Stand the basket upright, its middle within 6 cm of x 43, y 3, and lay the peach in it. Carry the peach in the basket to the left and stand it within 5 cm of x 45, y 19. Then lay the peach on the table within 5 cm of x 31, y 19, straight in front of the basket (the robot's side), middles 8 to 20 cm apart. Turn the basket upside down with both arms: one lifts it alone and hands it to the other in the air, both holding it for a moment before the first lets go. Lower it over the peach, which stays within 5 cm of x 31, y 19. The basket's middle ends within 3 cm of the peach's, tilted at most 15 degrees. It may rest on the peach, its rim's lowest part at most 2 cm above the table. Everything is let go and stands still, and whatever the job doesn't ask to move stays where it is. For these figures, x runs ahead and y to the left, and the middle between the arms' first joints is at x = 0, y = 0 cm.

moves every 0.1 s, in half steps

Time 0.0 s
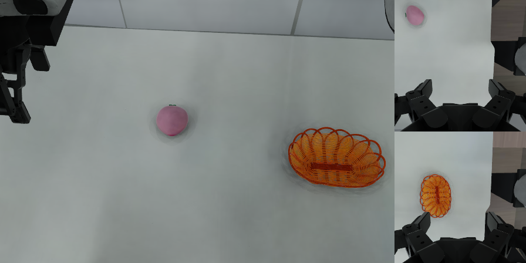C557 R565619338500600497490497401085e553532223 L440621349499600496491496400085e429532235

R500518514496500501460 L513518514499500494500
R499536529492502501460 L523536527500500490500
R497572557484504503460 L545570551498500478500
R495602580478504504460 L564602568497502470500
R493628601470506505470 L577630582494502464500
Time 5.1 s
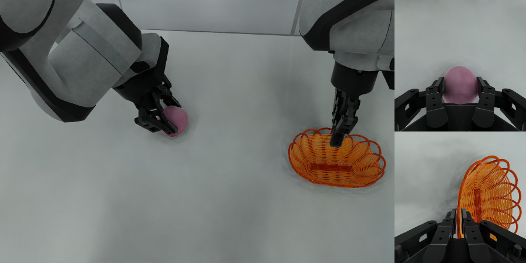C557 R562685372492591460483459410008e561544310 L484685385552585494490499401047e446541315

R455454497504534499492 L494420503503498506460
R426456492502558498492 L497380496501500506490
R398468485500578498492 L520368464
R383480481498588498492 L541372430
R379490480500592498492 L553412404
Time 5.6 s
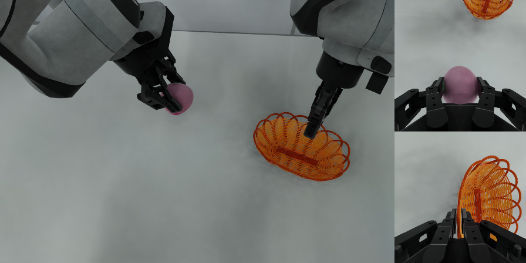C557 R549679373478591465454459421008e559541306 L487670387552586496490501401047e444535307

R381494481499596496492 L557450391
R383494481499596496492 L543478404497498507490
R385492481499598496492 L528494426499496506490
R387490480499598496492 L511498456501494506490
R391488480499596496492 L500496474503494504490
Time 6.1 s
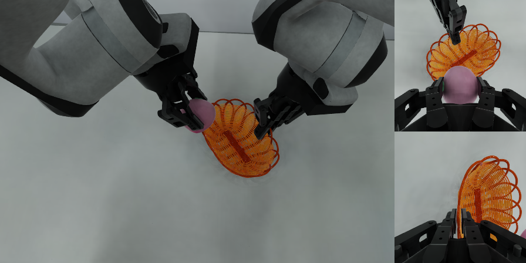C557 R524680372461591486414458469008e554537301 L497664373551586493488499401047e444530296

R401488480499588496492 L493496485503494504490
R414490480499580496492 L492494489503494504490
R440506484499558496492 L492494491503496504490
R465524488499538496492 L494494491503496504490
R488532492499520496492 L496494490
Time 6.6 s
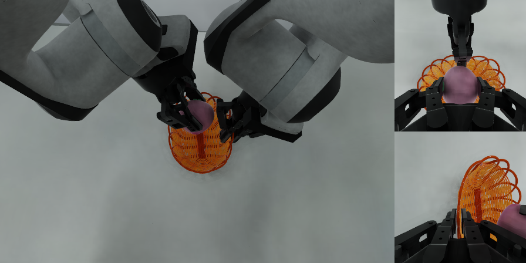C557 R509680370459591502409459506008e548535297 L496664372550586494489500401047e444529295

R500538498500510498492 L498494490
R502530502500506498492 L499496494
R500522502
R497512505
R495506507 L498502502
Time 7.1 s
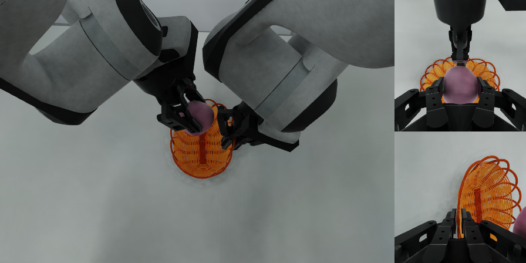C557 R510684369460592503409460511008e547537299 L496663371550587495490500400047e443529293

R493504507 L498504502
R493504507 L498504502
R495504507 L498504502
R497504507 L500504502
R501504504
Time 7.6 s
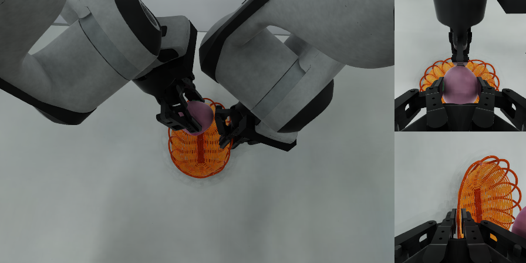C557 R509684369460592503409460510008e547537300 L496663371550587495490500400047e443529293

R503504504
R502502502
hold
hold
hold
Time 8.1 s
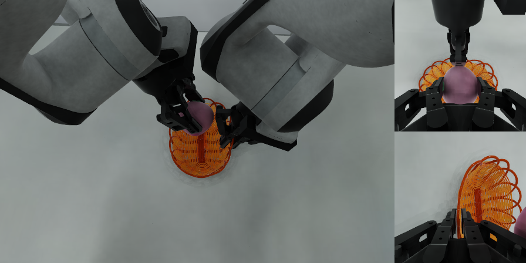C557 R510685370460592504409460509008e547537301 L496663371550587495490500400047e443529293

hold
hold
hold
R500498498500500500515 L499522506
R500496498500500500515 L499544508
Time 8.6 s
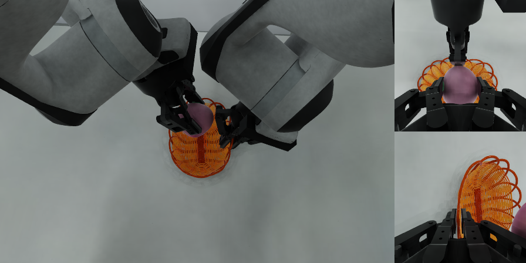C557 R509685370460592503409460509013e547537301 L496665370550587495490500400047e444529294

R500496498500500500515 L497576509
R502496500500500500506 L500600510
R502496500 L502598510
L506588511
R498500498 L510566512
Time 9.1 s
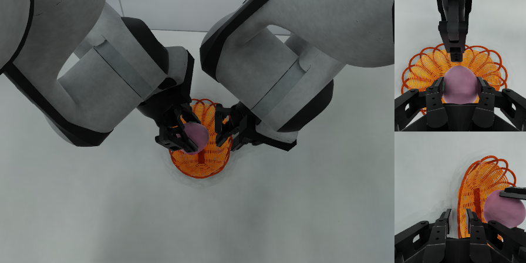C557 R509685370460592504409460509023e547537301 L494680370549587494490499401047e448534304

R494504499 L511546514
R494504499 L511526514
R494504499 L508512513
R496504501 L504504510504498497531
R498504500 L501500508504498497531
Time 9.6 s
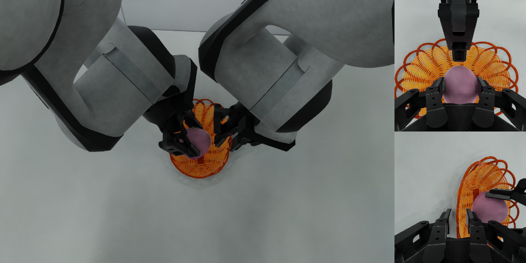C557 R509685370460592503409460509023e547537300 L495684371549587494489499401051e451537309

R498504500 L501500508504498497531
R500504500 L501500506502498498524
R500504500 L490480504500498498515
R500504500 L478462504500500500507
L454434506
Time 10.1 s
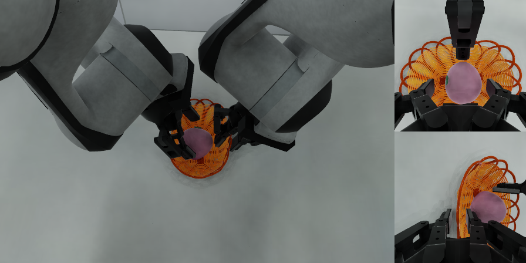C557 R509685370460592504409460510023e547537301 L494684373549587496490501400078e449537308

L432408505
L401402504
L380406498495498497500
L363426495493498497500
L357446494491500497500
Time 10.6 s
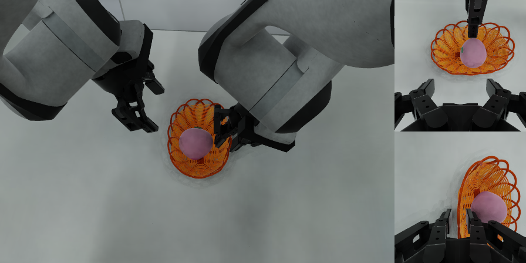C557 R509685370460592503409460510023e547538301 L475671380549587498491503400078e441532302

R498500500502500500477 L363466493491500497500
R498502500502500500477 L371478495493502497500
R498502500500500500480 L392482496493504497500
R500502500500500500490 L409484499493506497500
R500500500500500500492 L435484499493506497500
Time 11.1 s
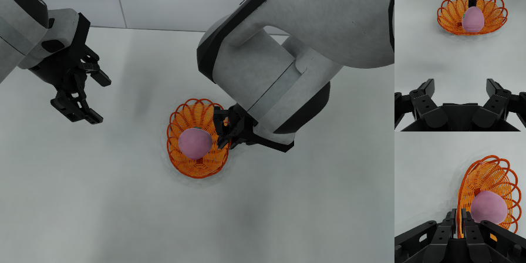C557 R509685370460592504409460509008e547538301 L451669383549587498492502400078e434531301

R500500500500500500492 L453488498494506499500
R494476501500500500492 L475494494494506499500
R486452502 L490498489494506499500
R440446514 L498498486493504497500
R396444523 L499498484493504497500
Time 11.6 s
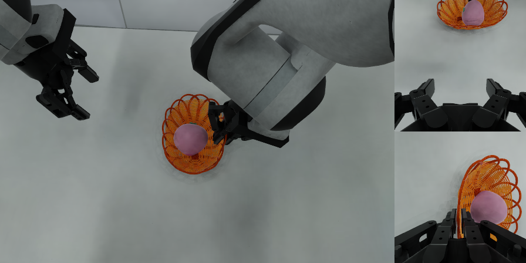C557 R504682372460592505409460509008e546537300 L446668384549587499492503400078e433531301

R355454530 L500496486493504497500
R333470534 L500496486493504497500
R342488535 L498496488494504499500
R356504538 L499496492
R407530536 L499498496
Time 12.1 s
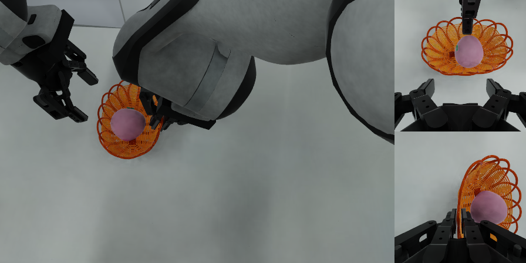C557 R474677376459591504409459507008e537540301 L446668382550586495490501401078e432531301

R449548533497504496492
R486554527497504496492
R504550522
R509530519
R507512515
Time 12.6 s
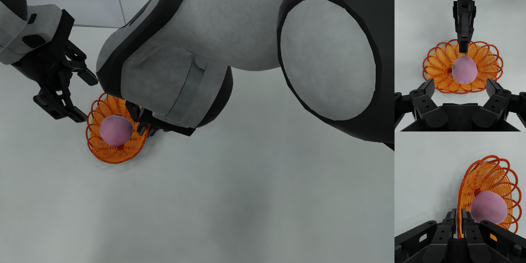C557 R469685377460592503409460509008e532547308 L446668382550586495490500401078e432531301

R505498515
R506496511
R508496509500500498515
R510496509500500498515
R508494509500500498515
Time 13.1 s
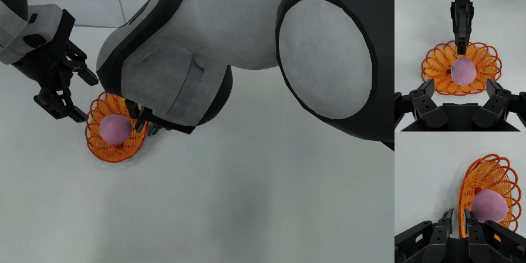C557 R470685379460592504409460509020e532547308 L446667382550586495490499400078e433531301

R507496505500500498506
R504498499
R501498496
R499498494
R499498494
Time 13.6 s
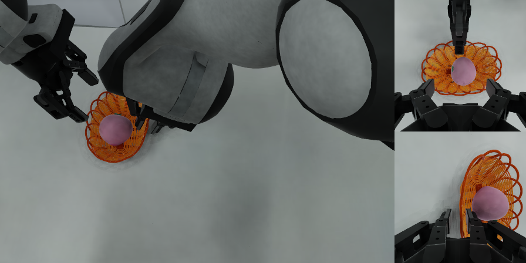C557 R470685380461592504409460509023e533547308 L446667382550586495490499400078e433531301

R499498494
R501498496
R501498496
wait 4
R496498499 L509520494
R492500499 L518540489
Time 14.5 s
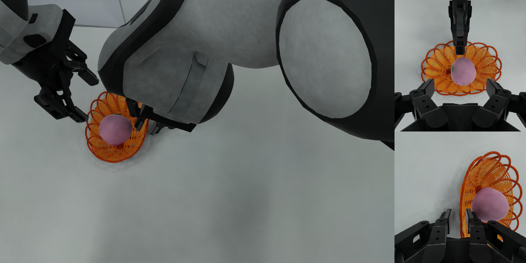C557 R470685379461592504409460509023e532547308 L447668382550587494490499401078e433532302

R492500499 L532568486
R492500499 L544592485
R494500501 L546594486
R494500501 L541590489
R496500503 L532570495
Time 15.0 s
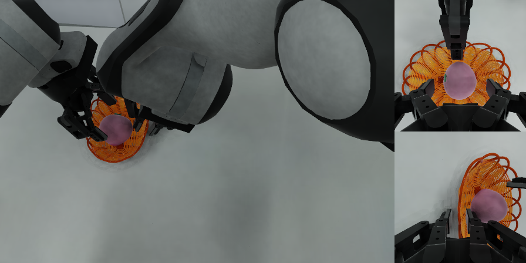C557 R469685379461592503409460509023e532547308 L454681379549587493490498401078e436535309

R496500503 L522554500
R499500504 L513532506
L508518509
L502506510506498499460
L500500510506498499460
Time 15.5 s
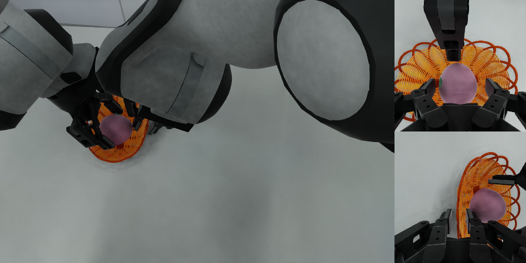C557 R469685379461592504409460509023e532547308 L456686378549587493490498401071e438538313

L500500510506498497460
L501500508506498497460
L501500506504498497460
L501502504504498497460
L501476504504498497460
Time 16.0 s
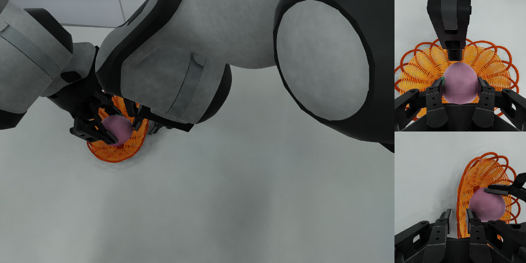C557 R469685379461592504409460509023e532547308 L456685379549587493490498401047e438538313

L500452502504498497460
L500414474
L496382442
L495390383
L495406337
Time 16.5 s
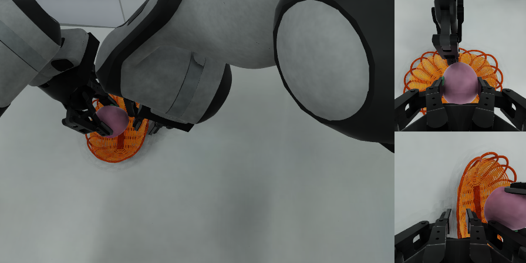C557 R469685379461592504409460509023e532547308 L455674375549587495490500401047e435532302

L494446308
L495478298
L495522337
L492558382
L497572432
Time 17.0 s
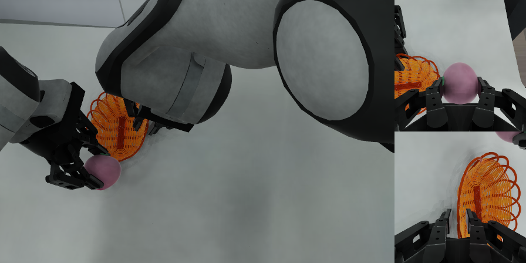C557 R469685379461592504409461509023e532547308 L454674347551586495491499400047e432526283

L498578464
L497568484
L495560493
L496542501
L497526505
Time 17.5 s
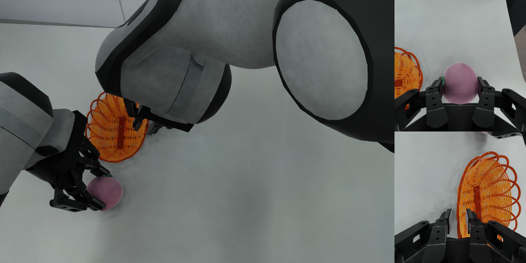C557 R469685379461592504409460509023e532547308 L454683344551586495491499400047e434528292

L499516506
L501510504
L501506504502502502527
L500506502502502502527
L500506500502500502527
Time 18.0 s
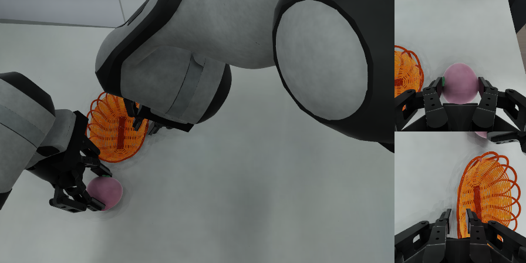C557 R469685379461592504409460509023e532547308 L454684344550586495490500400058e435528294

L500506500500500502521
L500504498500500500513
hold
hold
hold
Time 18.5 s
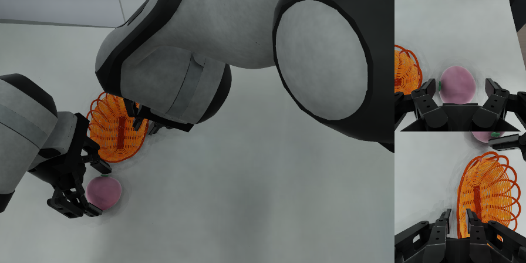C557 R469685379461592504409460509023e532547308 L454685344550587495490500400075e435529294

hold
L492484501
L484468503
R500502500500500500478 L470444503500502500500
R500502500500500500478 L460420505
R500502500500500500481 L459398507502506502460
R500502500500500500490 L464386502502510502460
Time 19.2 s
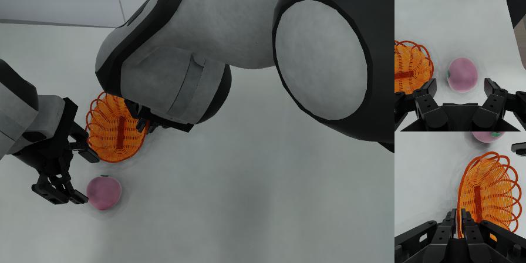C557 R469685379461592504409460509008e532547308 L447678348547588493486500401068e432527287

R500500500500500500493 L478386502503524506460
R500500500500500500493 L490390502504534512469
R500478500498500500493 L501402506505542515478
R500454498 L508414511503546520487
R510424488480500501493 L510422512504548522500
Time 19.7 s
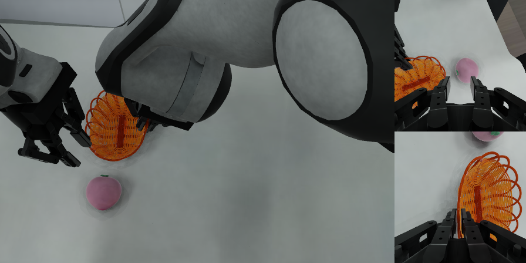C557 R469685380461592504408461509008e532547308 L446662352538592489464503407032e429525272

R520398474460500505493 L506428513502550524500
R534398462442502506493 L504430513502550526500
R546408458430504508493 L501430516502550526500
R549428453424504507493 L501430516503550528500
R549444453422502507493 L503428518503550528500
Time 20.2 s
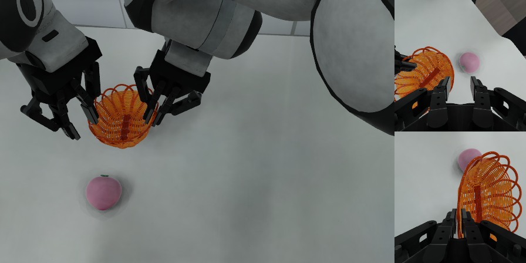C557 R475669373458585469410464524008e538543306 L450650358518597483433500426032e431524268

R545454456420502507493 L512428524502548526500
R540458459418502510493 L521426531502548526500
R536462463418500510493 L528432532502540522500
R535460466418500510493 L530440534501532518500
R532460470420500509493 L528456532498522514500
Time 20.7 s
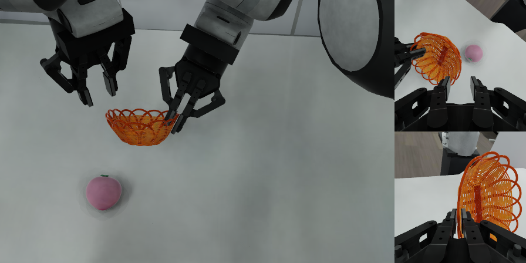C557 R485662363454558433411478541008e543551316 L458639365503599486416495446032e433524268

R530456473422500509493 L523468529496514513500
R525458478431500510493e504580562 L514480524494508511500
R518458485439502512493e498572551 L507486519494504511500
R507462493453502512493 L496490511494500511500
R497466496465502510493 L487492504495498509500
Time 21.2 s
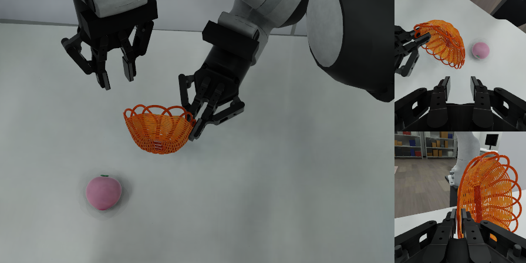C557 R492658358453527416412493547008e545563326 L465636370501599485413494451032e435525273

R490470502479502508493 L481492497495496509500
R487470504487502508493 L479490495495496509500
R487470506493502507493 L479490493497496509500
R487470506495502507493e490502500 L479490493497496509500
R487472506495502507493 L481490495497496509500
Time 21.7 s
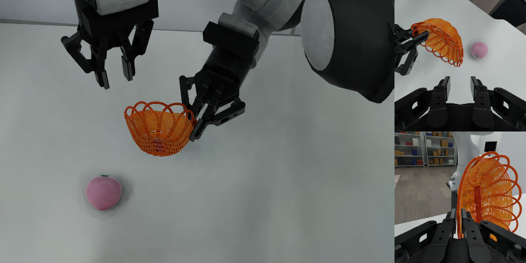C557 R492657358453522414412495547008e545566327 L464636370499599484413491451032e435525274

R487474506495502507493 L485492496499496506500
R488480504497502507493 L489494498
R494490503 L494498499
R498496502 L497498496
hold
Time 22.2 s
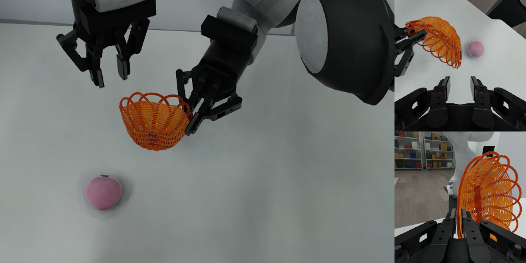C557 R490654358452520415412494548008e544566327 L462635370497599484414489450032e435525274

hold
hold
hold
hold
hold
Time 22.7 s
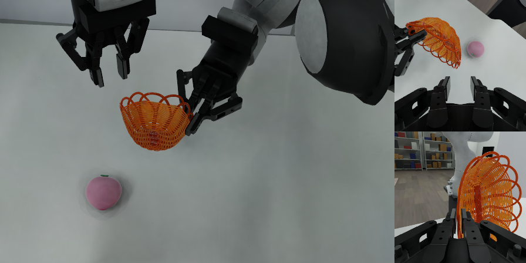C557 R490655358452519415413494548008e544566327 L462635370497599484414489450032e435525273

L499502496
L499504496
L499504496
hold
hold
hold
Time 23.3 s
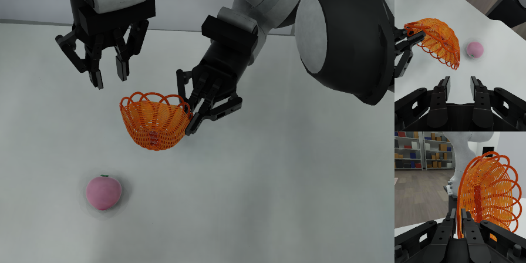C557 R490655358452519415412493548008e544566327 L462635369497599484414489450032e435525273

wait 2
L510522488502504500500
L516542473502506500500
L522556462504506499500
L523562456
L522552462
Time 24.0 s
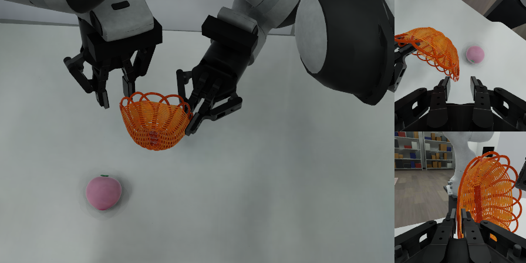C557 R490655358452519415412493548008e544566327 L464642363495599483413488452032e435525272

L519542468
L515524481
L511512492
L509500503504496497468
L508492509504496497468
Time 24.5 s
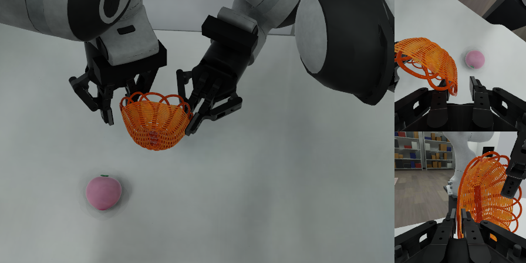C557 R490655358452519415412493548008e544566327 L465646360495599484413488453024e435525271

L508492511504498497471
L508494509502498498480
R506502499 L503496508500498498489
R508502501 L501496506500498498493
R508502501 L501496506500498498493
R506502501 L501496506500498498493
R506502501 L501496506
R506502501 L501496506
R506502501 L501496506
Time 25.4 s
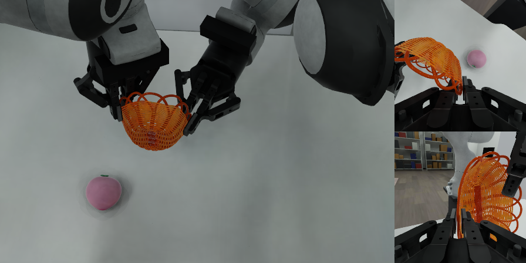C557 R490654358452519414412493548008e543566327 L466646360495599485413489453006e435524271

R506504501 L501498506
R506504501 L501498506
R504506499 L499500504
R504506499
R502506498
R502506498
R502506498
R502506498
R502506498 L496500503
R502506498
R502506498
